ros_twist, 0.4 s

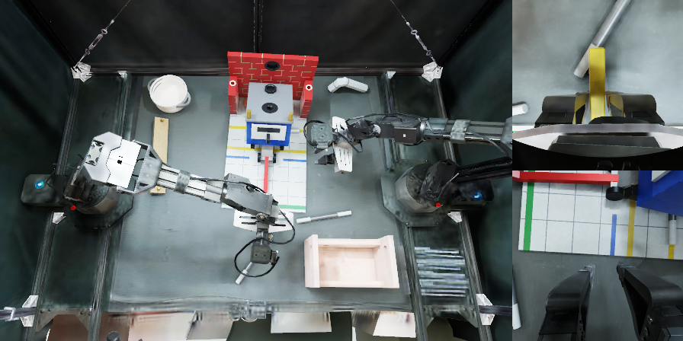R 89 -168 83, -1 54 -84, 100 2 0, 25. L -97 -16 23, -6 -1 -100, 7 100 -2, 16. Camera -256 16 965, 33 -1 -95, -1 -100 1

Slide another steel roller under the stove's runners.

right_twist: {linear: {x: -0.168, y: -0.077, z: -0.004}, angular: {x: -0.46, y: 0.00, z: 0.15}}
right_gripper: {position: 0.026}
left_twist: {linear: {x: -0.001, y: 0.000, z: -0.002}, angular: {x: 0.00, y: 0.00, z: 0.00}}
left_gripper: {position: 0.000}
